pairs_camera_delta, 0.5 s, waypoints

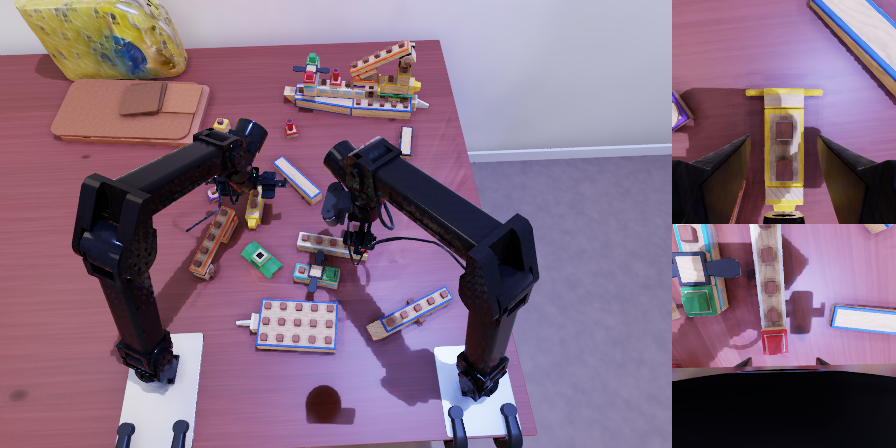R 59 12 840, 1 43 90, 23 -88 42, 60. L -192 -72 942, 2 23 97, 100 6 -3, 49. Camera 851, 0 -47 -88

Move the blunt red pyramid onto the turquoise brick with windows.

R: position x=-1 y=+34 z=+47 rotation rx=-2.6 ry=-1.9 rz=-3.4 grip=+1 | L: position x=+0 y=+0 z=+0 grip=-1
